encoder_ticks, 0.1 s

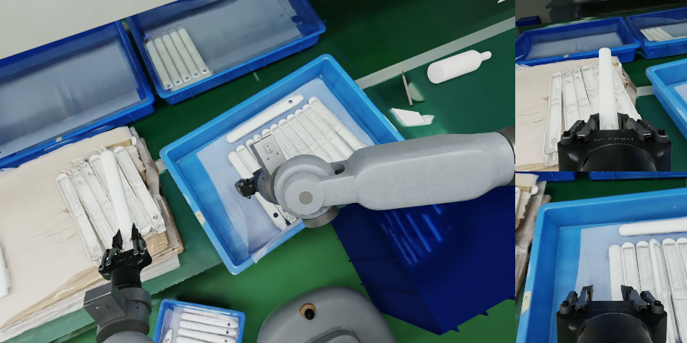R joints 10 72 -72 86 133 -15 55, 563 53 95, 43 18 -88, 17 -98 -12, 44. L joints 52 -18 17 -110 -78 12 -36, 554 344 133, 82 2 -57, -4 -99 -10, 28. Camera 364 103 760, 29 -12 -95, -41 -91 -1
2160,2872,1232,3024,3565,1874,2678,44,2635,1844,2242,791,1161,2188,1638,28

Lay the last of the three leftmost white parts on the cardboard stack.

2147,2865,1219,3012,3548,1867,2655,45,2638,1865,2234,816,1143,2177,1673,0
